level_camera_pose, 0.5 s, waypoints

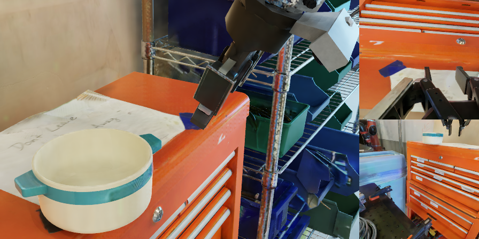R 35 231 516, -41 90 19, -41 0 -91, 40. Camera 619, 0 43 90, 100 0 0
R509558379459590519459500409040

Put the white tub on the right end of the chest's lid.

R498547362463592514465500406040
